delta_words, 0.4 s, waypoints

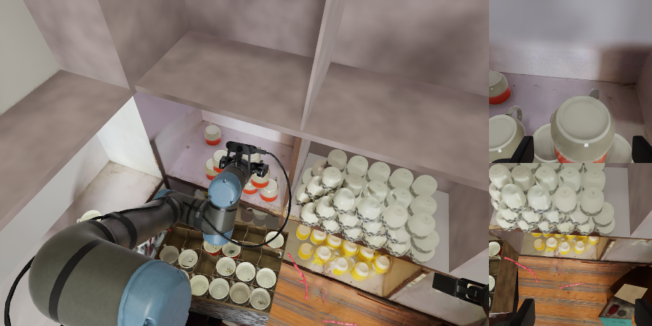R 408 593 173, 12 88 46, 96 2 -30, 88. L 12 796 642, 21 57 79, 97 -1 -26, 87. Camera 1002, 0 78 62, 100 0 0

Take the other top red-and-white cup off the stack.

L right 10 down 24 away 30 tipaway 0 open 1
